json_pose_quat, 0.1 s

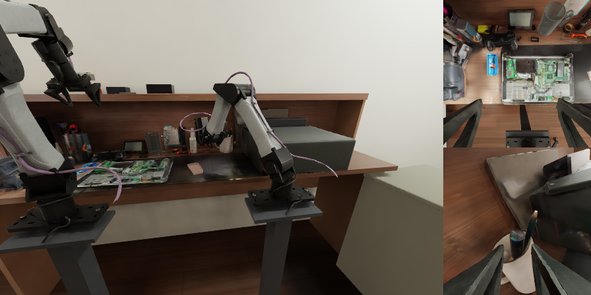R 480 -200 125, 70 -71 -5, -69 -65 -34, 33. L 269 352 310, 48 0 -88, 0 -100 0, 90. Camera -395 -64 338, 94 -13 -32, -14 -99 0
{"right": {"position": [0.480, -0.200, 0.125], "rotation": [0.154, 0.611, -0.392, 0.670], "gripper": 0.033}, "left": {"position": [0.269, 0.352, 0.310], "rotation": [0.002, 0.969, 0.001, 0.247], "gripper": 0.090}}

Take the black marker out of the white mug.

{"right": {"position": [0.489, -0.204, 0.125], "rotation": [0.145, 0.615, -0.388, 0.671], "gripper": 0.032}}
